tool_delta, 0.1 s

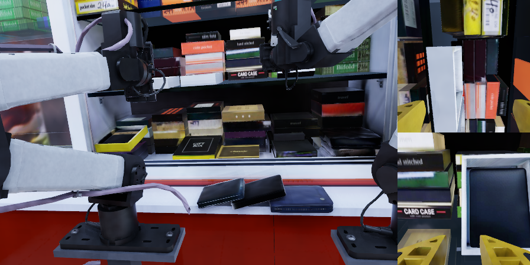R 209 -17 744, 19 0 98, 98 0 -19, 28. L -135 -4 694, -6 3 100, 1 -100 3, 75. Camera 257, -2 21 98, 100 8 0

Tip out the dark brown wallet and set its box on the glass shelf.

R500500500500500500501 L503519494499502500501
